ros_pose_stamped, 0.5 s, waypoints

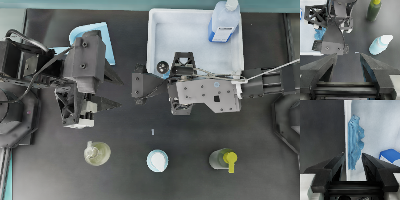R 86 -68 114, 43 -4 -90, 90 0 43, 27. L -15 76 307, 0 -69 -72, -100 0 -1, 38. Camera -160 5 803, 26 1 -97, 2 -100 -1
right_pose: {position: {x: 0.0863, y: -0.0678, z: 0.1141}, orientation: {x: 0.694, y: 0.685, z: 0.145, w: 0.169}}
right_gripper: {position: 0.0275}
left_pose: {position: {x: -0.0146, y: 0.0757, z: 0.3067}, orientation: {x: 0.656, y: -0.657, z: 0.264, w: 0.260}}
left_gripper: {position: 0.0380}

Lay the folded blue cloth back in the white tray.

right_pose: {position: {x: 0.0723, y: -0.0661, z: 0.1481}, orientation: {x: 0.693, y: 0.686, z: 0.156, w: 0.160}}
right_gripper: {position: 0.0284}
left_pose: {position: {x: -0.0146, y: 0.0754, z: 0.3067}, orientation: {x: 0.655, y: -0.658, z: 0.265, w: 0.260}}
left_gripper: {position: 0.0384}
